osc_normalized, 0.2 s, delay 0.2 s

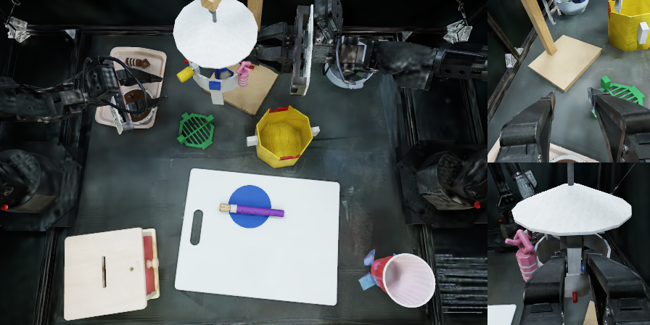R 195 -11 269, 10 99 -3, 100 -10 -1, 13. L 192 171 129, 35 -86 -36, -93 -29 -22, 35. Camera -117 2 721, 24 -2 -97, -1 -100 1

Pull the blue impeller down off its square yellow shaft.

[0.000, 0.000, 0.000, 0.000, 0.000, 0.000, 1.00, 0.016, -0.047, 0.047, -0.165, 0.053, -0.132, -0.08]
